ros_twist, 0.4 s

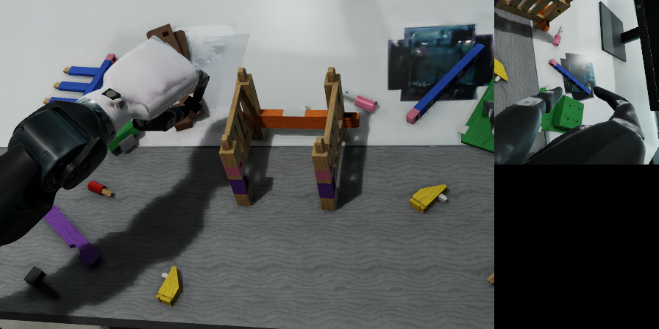R 484 -252 183, 69 47 -55, 68 -14 72, 34, tips 2 86 173, 5 143 186, -7 91 119, -28 92 121, -46 95 119. L 521 98 121, 37 -9 -92, 70 -62 34, 11, tips 14 109 162, 16 146 169, 22 103 108, 41 105 108, 58 110 105. Camera -27 -184 720, 58 25 -77, 16 -97 -19

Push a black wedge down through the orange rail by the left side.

right_twist: {linear: {x: 0.000, y: 0.000, z: 0.000}, angular: {x: 0.00, y: 0.00, z: 0.00}}
right_gripper: {position: 0.040}
right_thumb: {thumb_x: 0.000, thumb_y: 0.000, thumb_z: 0.000}
right_index: {index_x: 0.000, index_y: 0.000, index_z: 0.000}
right_middle: {middle_x: 0.000, middle_y: 0.000, middle_z: 0.000}
right_ring: {ring_x: 0.000, ring_y: 0.000, ring_z: 0.000}
right_little: {little_x: 0.000, little_y: 0.000, little_z: 0.000}
left_twist: {linear: {x: 0.037, y: -0.021, z: 0.004}, angular: {x: -0.37, y: 0.41, z: 0.40}}
left_gripper: {position: 0.000}
left_thumb: {thumb_x: 0.000, thumb_y: 0.000, thumb_z: 0.000}
left_index: {index_x: 0.000, index_y: 0.000, index_z: 0.000}
left_middle: {middle_x: 0.000, middle_y: 0.000, middle_z: 0.000}
left_ring: {ring_x: 0.000, ring_y: 0.000, ring_z: 0.000}
left_little: {little_x: 0.000, little_y: 0.000, little_z: 0.000}
